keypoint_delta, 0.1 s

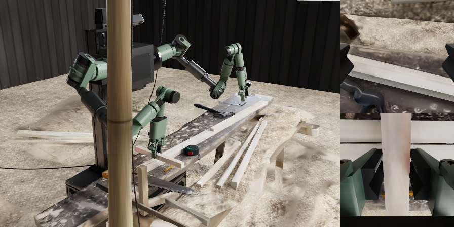R -70 785 1563, -8 99 7, 62 0 78, 23. L 477 670 2104, 21 98 -2, -44 8 -89, 75. Camera 845, 0 34 94, 100 0 0

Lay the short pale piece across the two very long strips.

R501503498514500516483500482 L500500500
